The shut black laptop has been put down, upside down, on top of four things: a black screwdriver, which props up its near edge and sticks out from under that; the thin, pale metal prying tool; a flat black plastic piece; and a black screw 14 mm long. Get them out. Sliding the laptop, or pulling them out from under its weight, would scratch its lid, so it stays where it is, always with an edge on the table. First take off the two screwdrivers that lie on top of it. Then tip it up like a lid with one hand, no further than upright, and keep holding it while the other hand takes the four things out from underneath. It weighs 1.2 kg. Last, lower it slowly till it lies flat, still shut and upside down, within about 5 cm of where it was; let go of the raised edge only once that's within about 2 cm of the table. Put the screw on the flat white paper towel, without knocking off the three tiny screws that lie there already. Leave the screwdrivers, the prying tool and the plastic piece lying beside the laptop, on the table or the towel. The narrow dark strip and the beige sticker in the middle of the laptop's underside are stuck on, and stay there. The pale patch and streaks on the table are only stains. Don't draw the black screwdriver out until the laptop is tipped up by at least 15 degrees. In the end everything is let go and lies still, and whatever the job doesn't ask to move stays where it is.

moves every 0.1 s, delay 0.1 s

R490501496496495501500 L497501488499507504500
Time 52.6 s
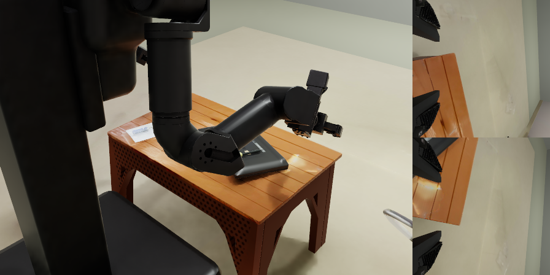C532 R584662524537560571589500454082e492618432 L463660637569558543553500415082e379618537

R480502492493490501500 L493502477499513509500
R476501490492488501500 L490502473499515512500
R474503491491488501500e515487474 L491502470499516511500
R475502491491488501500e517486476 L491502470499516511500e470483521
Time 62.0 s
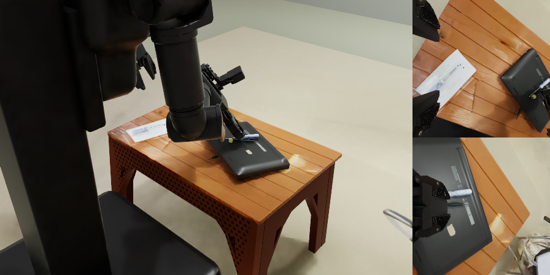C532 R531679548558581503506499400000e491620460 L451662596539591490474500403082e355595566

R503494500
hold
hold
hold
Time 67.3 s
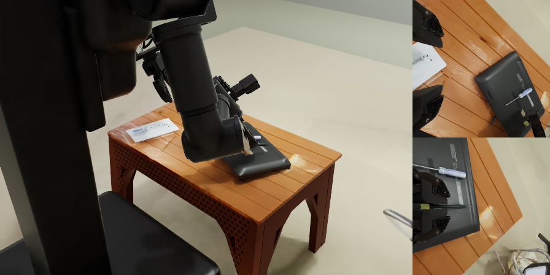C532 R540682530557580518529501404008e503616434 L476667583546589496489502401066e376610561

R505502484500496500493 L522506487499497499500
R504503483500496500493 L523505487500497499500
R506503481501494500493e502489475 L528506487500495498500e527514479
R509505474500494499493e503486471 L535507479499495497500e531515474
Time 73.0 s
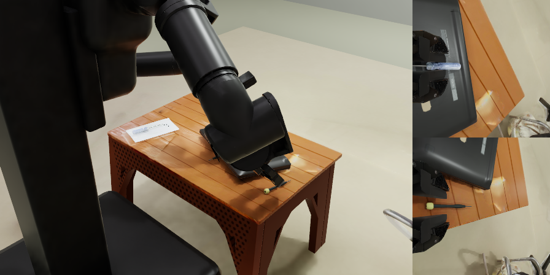C532 R549688496550578537558502419029e515590401 L538685554555582514524501403013e425613553

L497488500
L494491500e495496515
L494493500e495495517
L496493502
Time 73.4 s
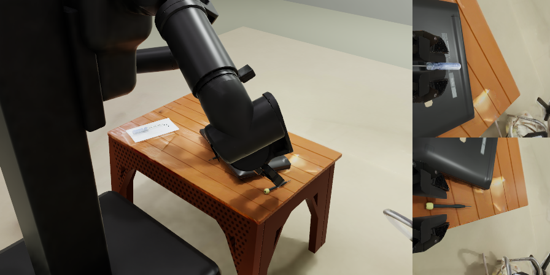C532 R549688496550578537558502419029e515590401 L536682554555582514525500403013e423613555

L497493501
L496494500
L495494501
L496497499e498495512
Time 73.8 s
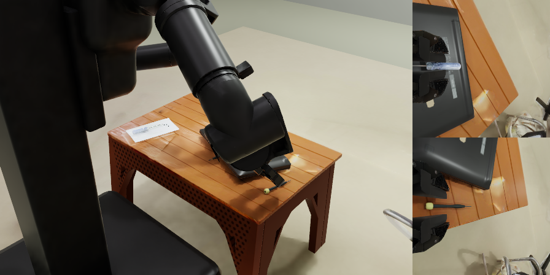C532 R549688496550578537558502419029e515590401 L535679555556582514524501403013e422612558

L498500499e500495511
hold
hold
hold
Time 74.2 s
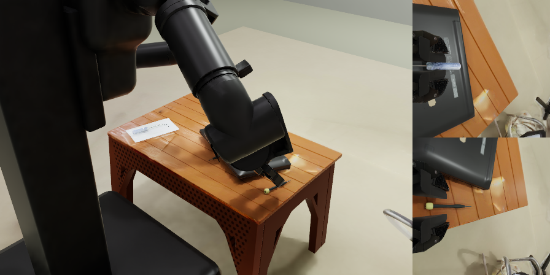C532 R549688496550578537558502419029e515589401 L535678555556582514524500403013e420612560

R487495501497495496518 L485501503
R475491502493489492518 L471501506
R464491503491487492514 L462503507
R465490503491487491505 L462503505500500499490
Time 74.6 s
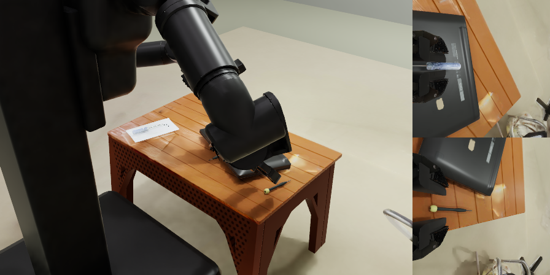C532 R543685497554576537567489426045e515590401 L526678557556582515525501403013e413612562

R466490504492487491500 L463503506
R465491504492487492500 L463504505
R468493505491486492500 L464503505500500499490
R470494507491486491500 L463504505
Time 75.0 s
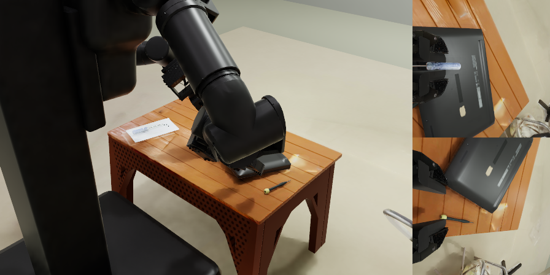C532 R530681498557573538577470443046e514592402 L512679560557581515525501403013e398612565

R474495508492487491500 L462507506
R475496508492487491500 L463507506500500499490
R479498509491487491500 L464507505
R480500510491487491500 L463509505
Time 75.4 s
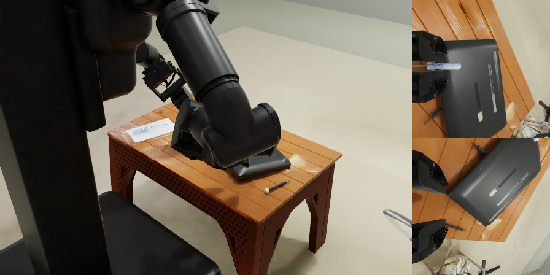C532 R522679501560569540580453462046e513597407 L498681563558580515524501403013e383609568

R485501512492486490500 L464509504500500500490
R487503513492486491500 L464510505
R491507513491487491500e494516519 L466512504500500499490
R494508515491487490500e495516521 L468513504e472488496
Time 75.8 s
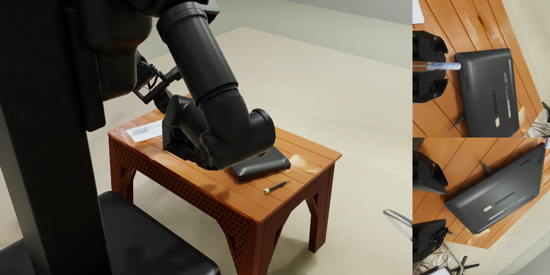C532 R517680506561565544577438484046e512603414 L485685566560579516525501403013e371604569

R496511515491487490500 L471516502e478492494
R499511515492488491500 L477516501
R499508510494492494500 L486512501
R500507509495493494500 L493513500
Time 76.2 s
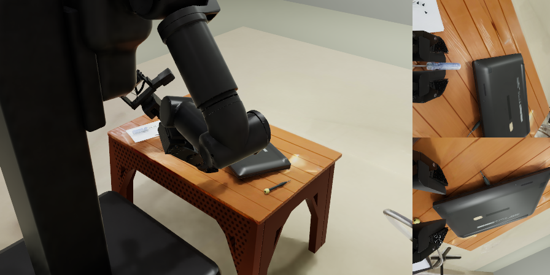C532 R517683512562563547570429503046e512608422 L476690567559579516525501403013e364601568

R500508510494492494500 L498514498
R500508510494492494500 L498515498
R500505506497495496500 L499510497
R500505505497495497500 L499506497
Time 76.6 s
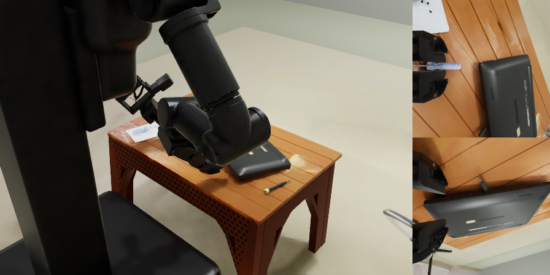C532 R517685515562561549564424513046e513610428 L475695567559579516525501403013e364602567

R500506505496495497500 L500504497
R500505506497495496500 L500504497
R499505506497495496500 L500504497
R499506505496495497500 L500504497
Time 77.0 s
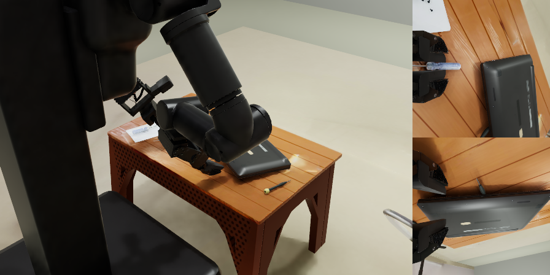C532 R517687517562560551559422521046e515611431 L475696567559579516525501403013e364602566

R500504505497496497500 L500503497
R501502502498498498500 L500502497
L500501497
L500501498
